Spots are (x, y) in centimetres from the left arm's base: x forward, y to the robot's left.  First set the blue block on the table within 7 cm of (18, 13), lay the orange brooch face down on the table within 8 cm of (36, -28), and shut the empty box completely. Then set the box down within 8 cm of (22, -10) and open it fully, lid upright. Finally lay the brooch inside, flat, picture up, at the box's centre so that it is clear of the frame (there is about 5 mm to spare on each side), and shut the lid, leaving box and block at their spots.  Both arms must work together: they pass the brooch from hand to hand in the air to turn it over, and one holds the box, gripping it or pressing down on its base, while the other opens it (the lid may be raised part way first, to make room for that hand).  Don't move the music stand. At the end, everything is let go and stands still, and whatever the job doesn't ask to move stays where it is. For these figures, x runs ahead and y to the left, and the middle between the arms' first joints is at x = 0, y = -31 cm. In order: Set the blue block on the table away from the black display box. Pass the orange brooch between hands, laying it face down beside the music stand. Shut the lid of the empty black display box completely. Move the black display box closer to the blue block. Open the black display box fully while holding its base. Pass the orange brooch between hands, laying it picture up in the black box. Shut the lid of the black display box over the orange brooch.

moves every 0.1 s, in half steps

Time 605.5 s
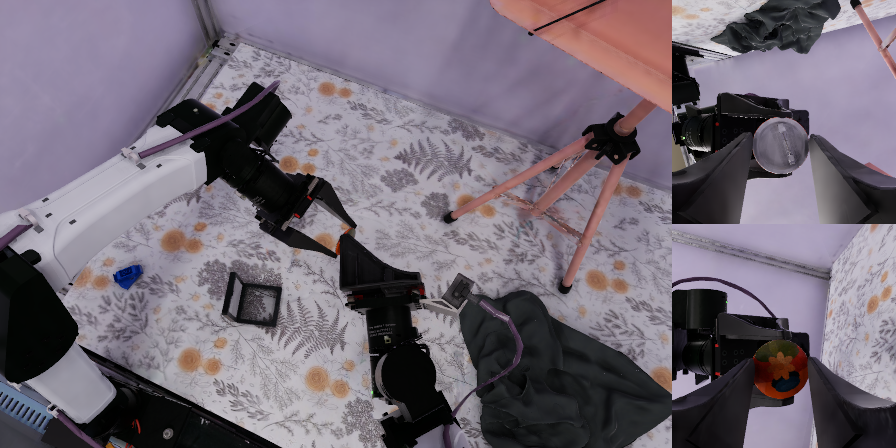C567 R505638305493495600524597507042 L501641304569566471554479582043

L500500500500500500518
L500500500500500500516
hold
hold
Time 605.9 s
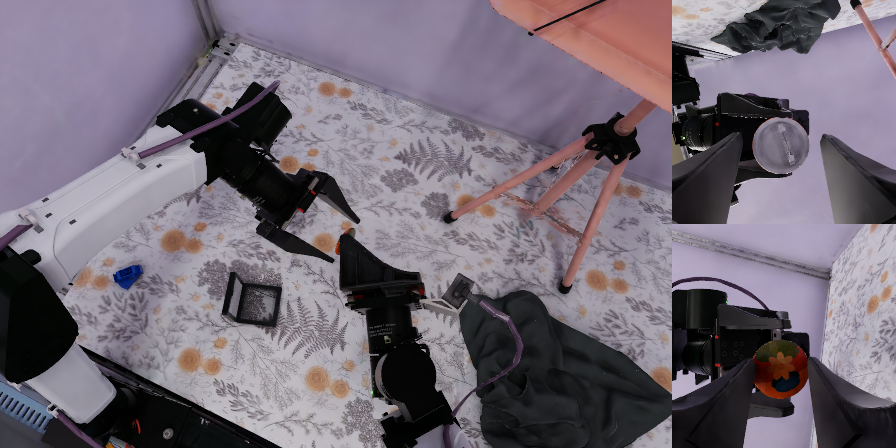C567 R505638305493495600524597507042 L501641304569566471554479582059

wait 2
R516498487501498497490 L478504516
R532494473502496495490 L459510531
R517508469508480477490 L421510559517506504505
R496510469514464461490 L392514583534514508505
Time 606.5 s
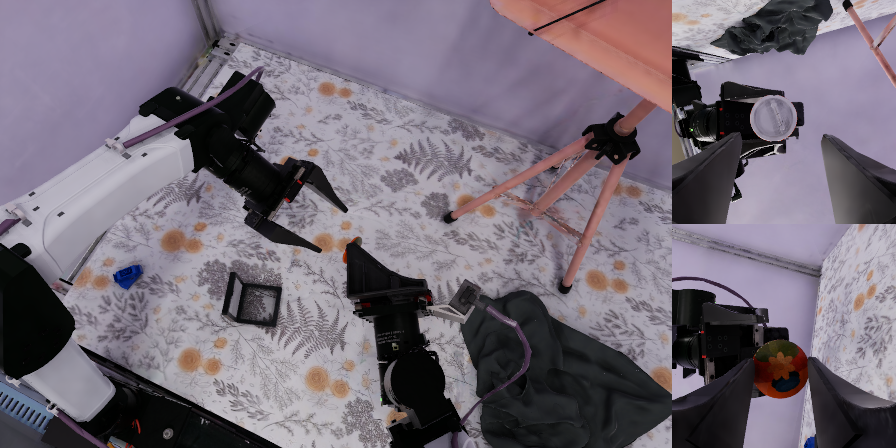C567 R508641302491497600529596506042 L494639310570567475553474581061

R463510474524446449490 L381514589556524513510
R439522474526434437490 L381524583569534521508
R427542472525428431490 L385526572576540526512
R423558472523426425490 L390524573582544529508
